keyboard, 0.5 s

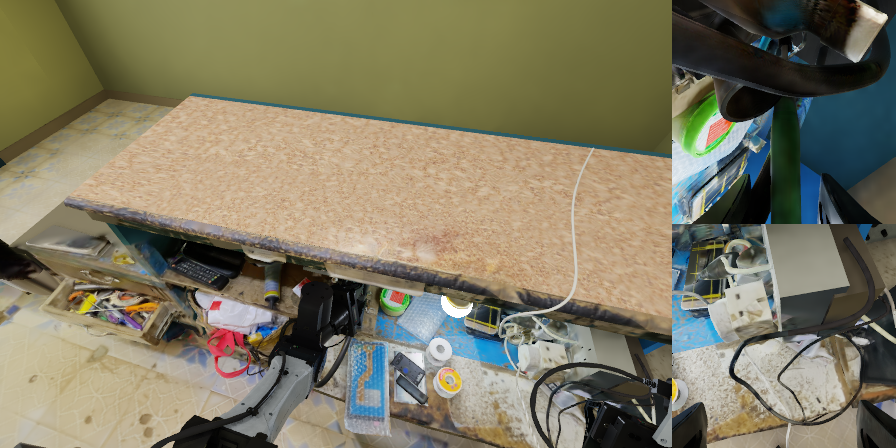R 390 496 84, 31 71 63, 89 0 -45, 73. L 54 630 359, 58 38 72, -16 -82 56, 34. Camera 733, 0 74 67, 100 0 0

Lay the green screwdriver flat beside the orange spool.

L> x31
